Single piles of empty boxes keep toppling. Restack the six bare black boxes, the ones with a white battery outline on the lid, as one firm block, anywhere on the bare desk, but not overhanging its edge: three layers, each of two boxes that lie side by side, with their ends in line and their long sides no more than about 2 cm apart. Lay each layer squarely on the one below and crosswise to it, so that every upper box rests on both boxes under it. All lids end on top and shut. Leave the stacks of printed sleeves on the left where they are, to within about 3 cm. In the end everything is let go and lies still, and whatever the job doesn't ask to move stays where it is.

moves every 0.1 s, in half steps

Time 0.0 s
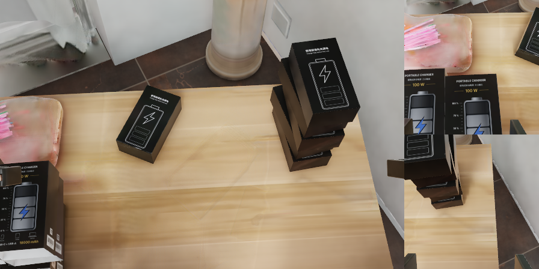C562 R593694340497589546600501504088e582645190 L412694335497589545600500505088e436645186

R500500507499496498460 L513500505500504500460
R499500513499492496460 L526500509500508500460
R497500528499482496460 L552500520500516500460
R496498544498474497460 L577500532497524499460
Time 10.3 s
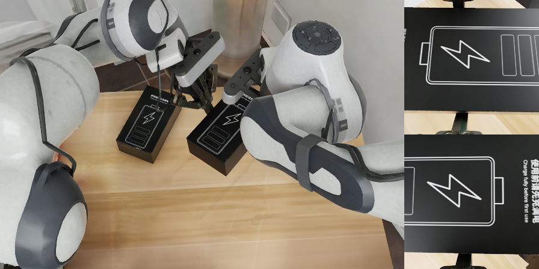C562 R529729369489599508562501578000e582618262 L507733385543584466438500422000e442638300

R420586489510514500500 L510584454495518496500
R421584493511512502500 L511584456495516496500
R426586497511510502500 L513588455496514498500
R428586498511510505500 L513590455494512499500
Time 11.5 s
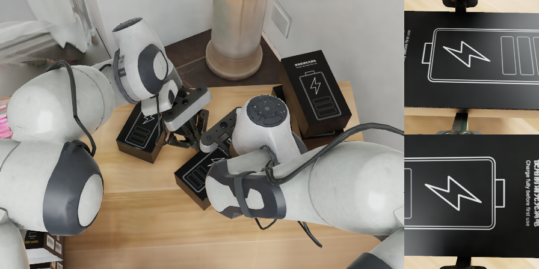C562 R521771363494600506572500569000e562626281 L501774382540582459429500430000e443653313

R452536525512496507500 L528544469494506499500
R454522529514496507500 L529532471496506501500
R454514531514496507500 L530528473496504501500
R454510531514494507500 L530526473
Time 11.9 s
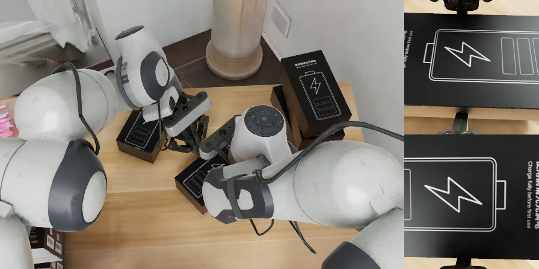C562 R521778362494600506573500569000e559629284 L501780382540582458428500430000e443656315

R454500531513494508500 L529518471
R459494525512494507500 L523508473
R462488523512494507500 L519502475
R466484518512494507500 L514498478497502499500
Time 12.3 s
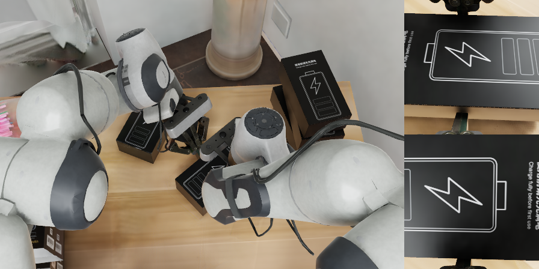C562 R521780362494600506573501569000e558630286 L501781382540581458429500430000e443657316

R470484513511496505500 L511496481
R474486508509496506500 L507496481500500500500
R477486506509496506500 L505496482
R477486506509496506500 L507496481
R479486505509494503500 L507496481
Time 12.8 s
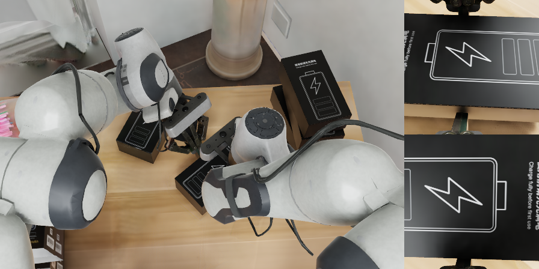C562 R521780363493600506573501569000e558630286 L501781383541581459429500430000e442657316

R479486505509494503500 L507498481
R479486505509494503500 L507498481
R479486505509494503500 L505498479
R479486505509494503500 L504498478
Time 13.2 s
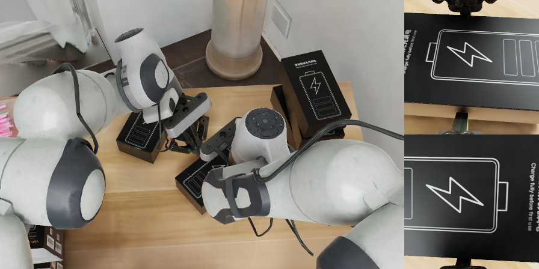C562 R521780362493600506573501569000e558630286 L502781383542581459429501430000e442657316

R477486506509496503500 L503498479
R477484506509496503500 L501496480
R478484507509496503500 L501496480
R478484507509496503500 L501496480
R478484507509496503500 L501496480
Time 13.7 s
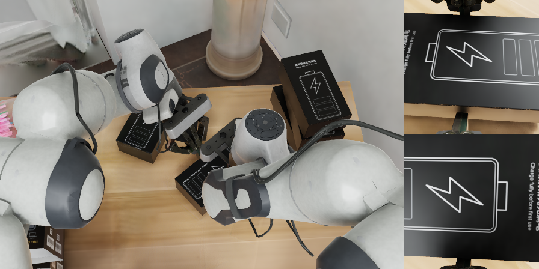C562 R521780362493600506572501569000e558630286 L501781383541582460429501430000e442657316

R478484507508496504500 L504496481
R480484506508496504500 L505496482
R481484508508496504500 L508496483
R481484508508496504500 L508496483
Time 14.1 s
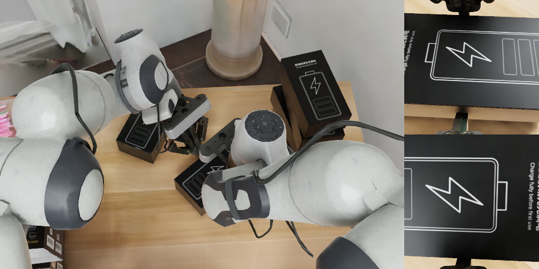C562 R521780362493599507572500569000e558630286 L501781382541582460429501430000e442656316

R481484508508498504500 L508496483
R481484508507498503500 L508496483
R475484517509496506500 L517498472496502501500
R466484525512496507500 L525498462494502502500
R469488526512496507500 L526504460493502500500
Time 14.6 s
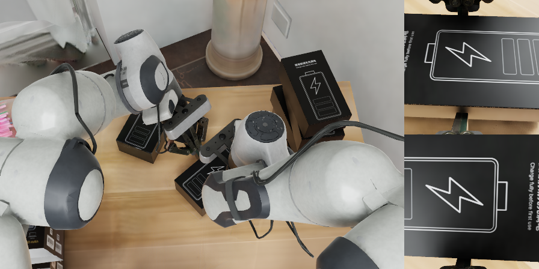C562 R521780362493599507571500570000e558630286 L501781382541582460429501430000e442656315

R469492526512496507500 L527510462493500497500
R471496525512498507500 L525514469493500497500
R472500526512498507500 L523516473493500497500
R477502523509498506500 L518516480494500499500
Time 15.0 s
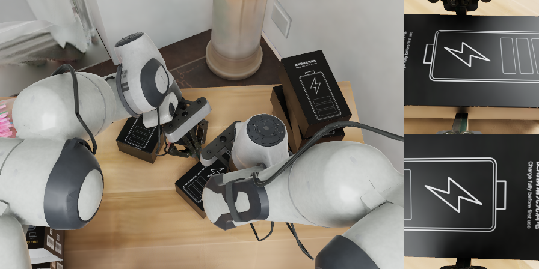C562 R521782362492599508571500570000e558630287 L501783381540582460429501430000e442656315

R482504517508498504500 L514514488
R503506498504500502500 L492512510497498499500
R526506478501500502500 L472512531499496498500
R540508463499500498500 L460510544502496499500
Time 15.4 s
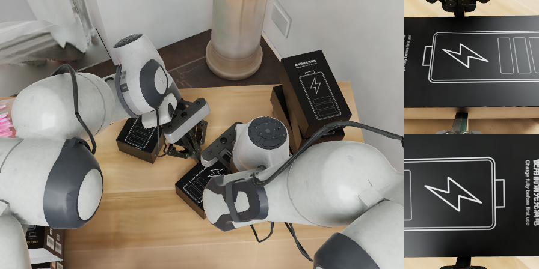C562 R522783362492599509571500570000e558630287 L500784381541582460429500429000e441657316

R544504461 L459504547
R541496460 L463500545
R529476468497500499500 L471480539
R524460474 L476464533502500503500
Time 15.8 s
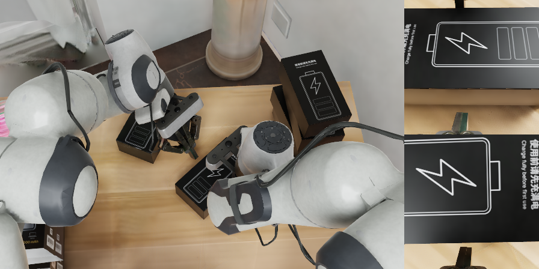C562 R524783361492599509572499570000e559630287 L497782384542582461430501428000e439656316

R519434478 L462444540503496505500
R518416476 L442428546506492508500
R516406474 L417432556505484511522
R513402472497500499500 L399442561506480515522
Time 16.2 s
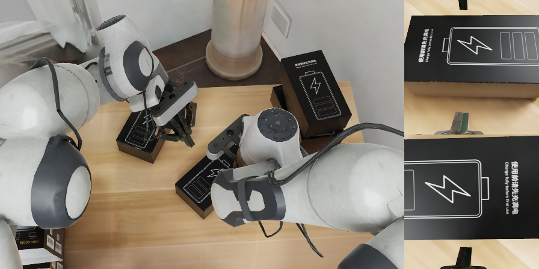C562 R524773363490599510571500570000e563626282 L493773389543583464433503426009e438653314

R509412470 L395460559506480515520
R509418470499502498500 L392480558506480515528
R510424469499502498500 L392492558505478518522
R511430471499502498500 L395500559505478518520
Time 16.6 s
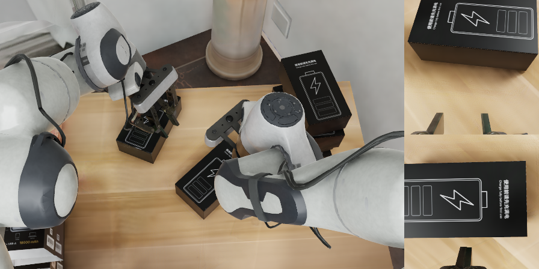C562 R522760364488599512571500570000e569622274 L481769396542586470440502420041e434651312

R510432472500500500500 L395502566508478519528
R511432473501500502500 L394502572508478519522
R509432474501502502500 L392502576508476519520
R514452474 L416502562506482515506
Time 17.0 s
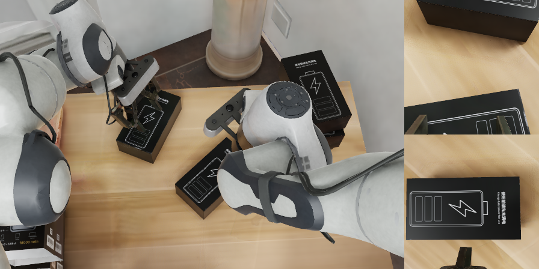C562 R520750365485598515571500571000e574620269 L469769402540588477448501415066e432651313

R509460477501502502500 L418504560507482514522
R505468482504502502500 L422510560506484515522
R503474483505502504500 L422512560506484515521
R503480483 L429512555505486514508
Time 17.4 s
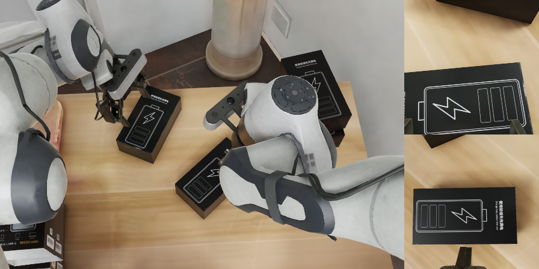C562 R519744366482597518571500571000e576619266 L462768407538590481454501411088e430651313

R499490484506502506500 L434514552503488512500
R496498483506502506500 L440516550503490512500
R493504483506502508500 L445516547503490512500
R494506480503502508500 L448516545503490512500
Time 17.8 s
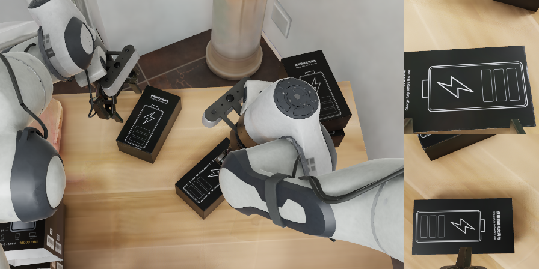C562 R517742368480595522571499570000e577619265 L458769410537591483457501410088e429652314

R497508481503500508500 L450516541503492512500
R498508482502498506500 L452516540504492509500
R499510484503498505500 L452518540504492509500
R499512484503498505500 L451518538502492511500
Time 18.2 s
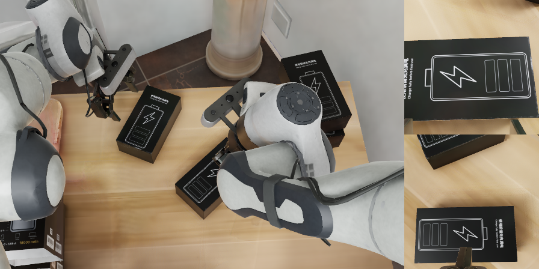C562 R515741369477594525572499570000e577619265 L456770412537592484459501409088e429653314

R500514483 L456516535502494511500
R505516479 L460514534502494511500
R508516480 L465512531503496508500
R508514480 L465510531503496508500
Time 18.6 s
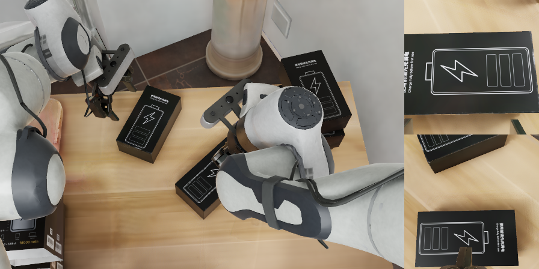C562 R514741369475593527571499570000e576619265 L455771412537592485460501408088e429654315

R508514480 L466510528503496508500
R508514480 L466508528503496508500
R508512483 L471508525503496508500
R505506487 L482506520502498506500
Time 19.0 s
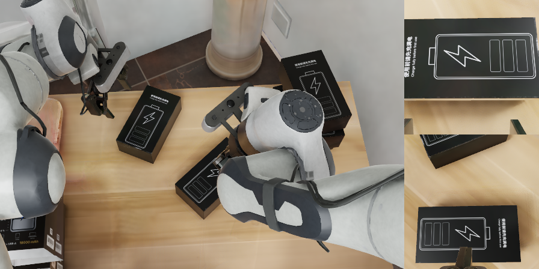C562 R515743368476594526571499570000e577619265 L451772415535593486461501408088e428655316

R502500492 L493504512
R499496496 L502502503
R501494497 L504500499
R502494499 L502498496
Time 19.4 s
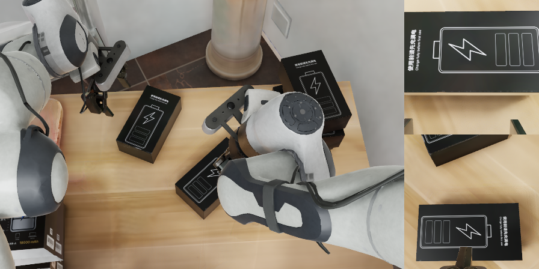C562 R515744367476594525571500570000e577619265 L450772417533593487461501408088e429656316

R502494499 L499496496
R501496497 L498496497
L498496497
L499496496
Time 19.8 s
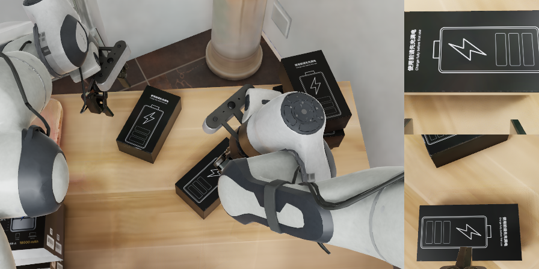C562 R515743367475593526571500570000e577619264 L450772417533593487461500408088e429656316

L499496496
L499496496
L499496496
L499496496
L502516496
L502538496
L507564496
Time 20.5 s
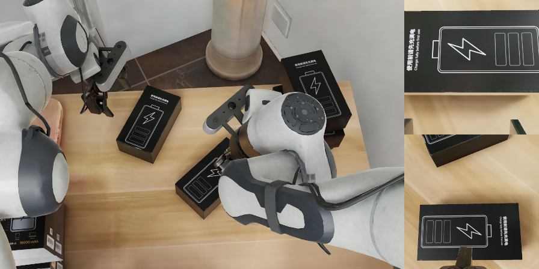C562 R515743367475593526571500570000e577619264 L450773416533593486461500408088e429657317

L512590497
L519588497
L525574495
L539546493503504498500
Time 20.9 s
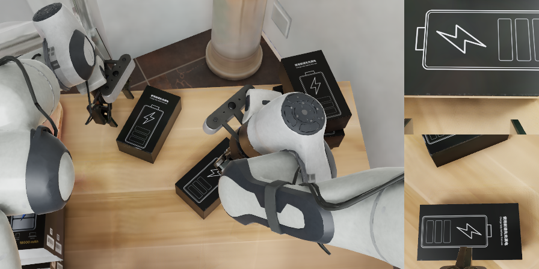C562 R515743367475593526571500570000e577619264 L452784415532594485462499408088e430661319

L548522489503506498500
L556510484503512498500
L562506477503516498500
L569504470502524499500
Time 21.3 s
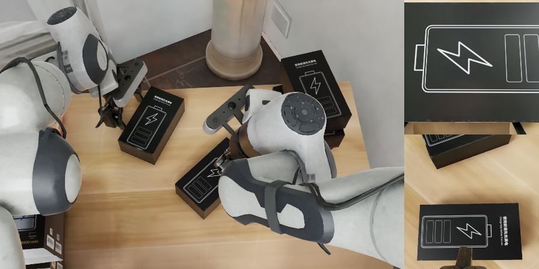C562 R515743367475593526571500570000e577619264 L459786413531594484457499410088e432662320

L576504463502528496500
L581502455502532496500
L579502449501532497500
L556500457501526497500
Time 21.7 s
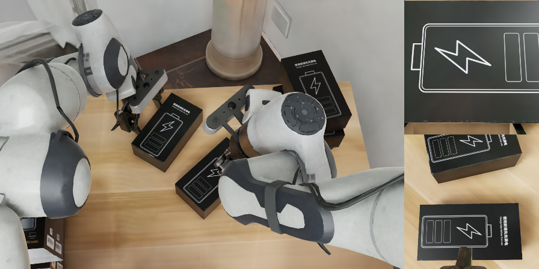C562 R515743367475593525571500570000e577619264 L470787409529594480445499416088e436662319

L549498458501522497500
L541496460501522497500
L538496460501520497500
L535496462501518497500
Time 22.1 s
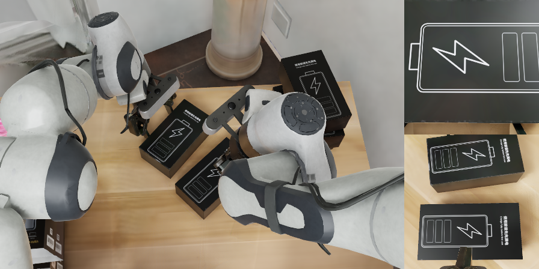C562 R515743366475593525571500570000e577619264 L476787406527594478438499421088e438661319

L531496464499516496500
L526498468499514496500
L522498468499514496500
L520498469501512497500
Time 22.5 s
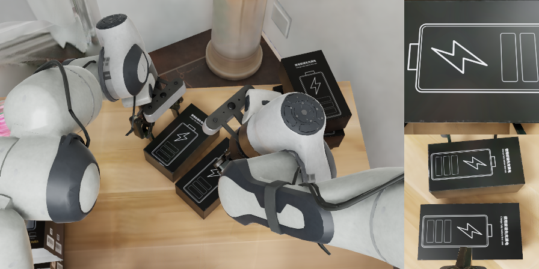C562 R515743366475593525571500570000e577619264 L479787403526594476434499425088e439660318

L519498470501510497500
L520498472501510497500
L518498473501510497500
L516498477501510497500
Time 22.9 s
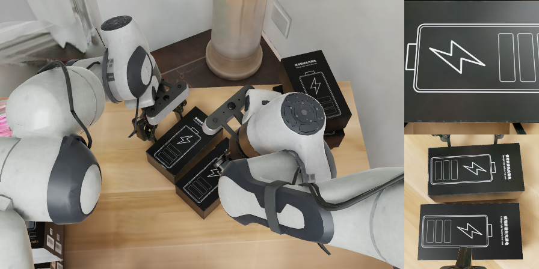C562 R515743366475593525571500570000e577619264 L481787401525594475432499427088e440660318

L511498481501508497500
L509498484501506497500
L507498486
L507498486
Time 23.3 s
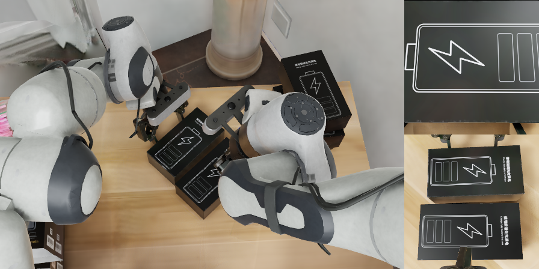C562 R515743366475593525571500570000e577619264 L482787400525594475431499428088e440659317

L505498487
L503498491
L502498496
hold
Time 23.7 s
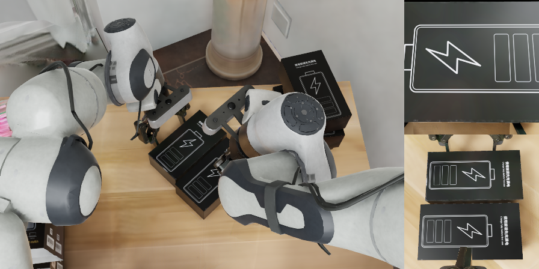C562 R515743366475593525571500570000e577619264 L482786399525593475430499429088e440658317

hold
L498502504
L498502504
L499502503
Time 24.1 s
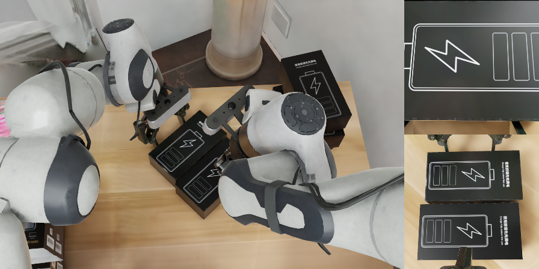C562 R515743367475593525571500570000e577619264 L482786399525593475430500429088e440658317

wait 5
L494488509
L487474516
R506476506 L488444515500498500478
R513452508500496500500 L492416513500498500478
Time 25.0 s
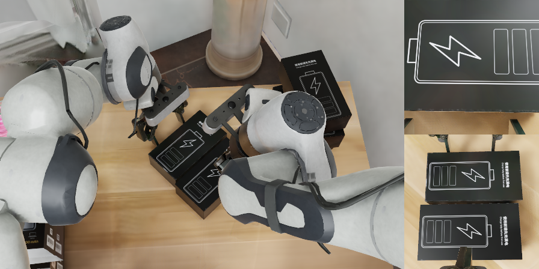C562 R515743367475594525571500570000e578619264 L481783400526594476430501428077e439656316

R536428521500486500500 L502380506497498499460
R559408530502474499500 L510356500497494499475
R575414536503468501500 L518358498496490501460
R581428537503468501500 L524370496496486501475
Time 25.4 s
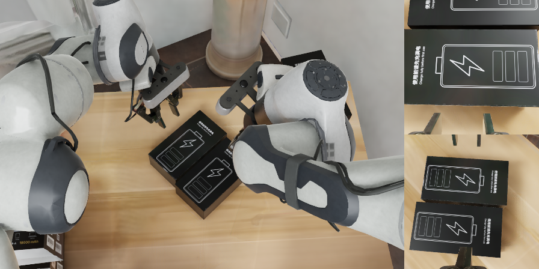C562 R522732373473594522563500578000e582618262 L482765401527594477431502427033e438649311

R576446533501470502500 L527388494496486501480
R548470521499478503500 L521428495496488501500
R543478521499478503500 L527434494496484501478
R547482526499474503500 L533430495494482499478
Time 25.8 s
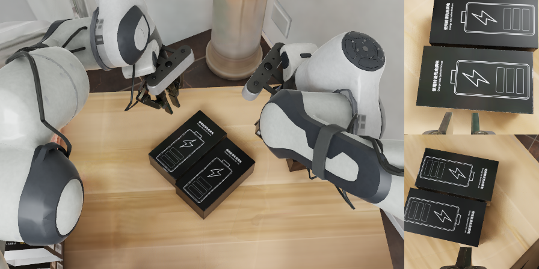C562 R532726377470594518552500585000e585618261 L485752401527594479435502424011e438644306

R558480536501470502500 L542418494494478499480
R547486534501478502500 L537430494494482499500
R551492540500478500500 L547426495496478498500
R551498543500476500500 L555424496496474498500
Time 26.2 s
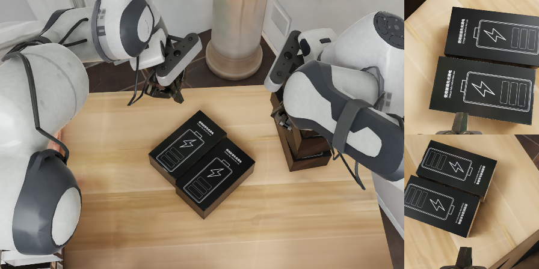C562 R540722380467593515541500591000e586618262 L490743401528594482442502419000e439640303

R561500551499472498500 L566420494495470496500
R549504544499480498500 L553436493493476497500
R552504549499478498500 L560438493493474497500
R555506550499474498500 L567440496493468497500
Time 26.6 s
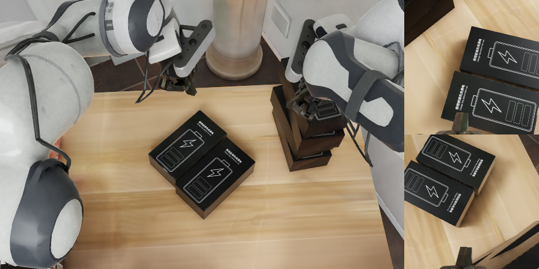C562 R548721385465593510529500596000e584619267 L497734400531594485452501412000e441637299

R561504551499472498500 L577440496495464496500
R570506557499472498500 L590442497498460497500
R572506560499470498500 L597444500498458497500
R561508555501474497500 L587456499498462497500
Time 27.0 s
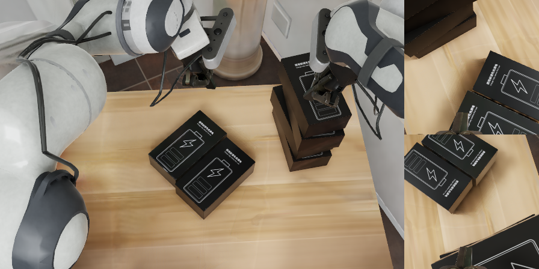C562 R557720391464593505514500599000e581621274 L509727400533594490469501405000e444636296

R564510558501474497500 L588466498498460497500
R565512557501472497500 L592474500498456497500
R558512550499476498500 L579480499498460497500
R562512552499476498500 L584486496498460497500
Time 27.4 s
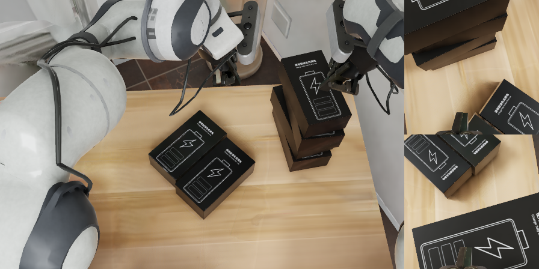C562 R566721397463593500500500600000e578624283 L521723400535594496487501401000e447635295

R566512554501474497500 L584490496498456497500
R558510550501478497500 L571494498499462498500
R555512550501478497500 L568498497497464499500
R550512546501480497500 L559502501498466501500
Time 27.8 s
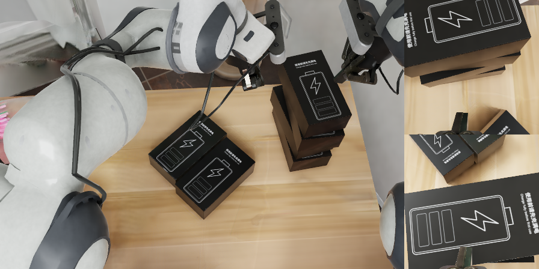C562 R574721402464593496487500599000e577628291 L533722398537593502505500400000e451635293

R545512542501482497500 L552504506499468503500
R532512534499488498500 L533506509499478503500
R527512530499490498500 L528508510499480503500
R523510528499490498500 L523510513499482503500
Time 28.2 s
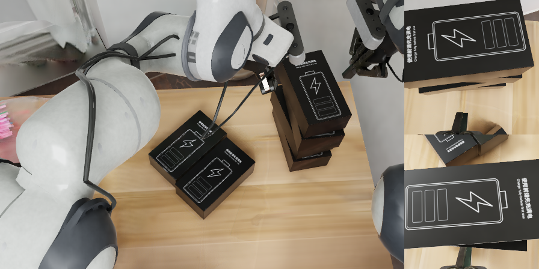C562 R578722405465593492480500598000e577632297 L539722397537593505515500401000e453635293

R523510528501492497500 L525510515501482504500
R522508526502492499500 L525510515501484504500
R517508522 L522508514502486503500
R516510520 L520508515501488502500
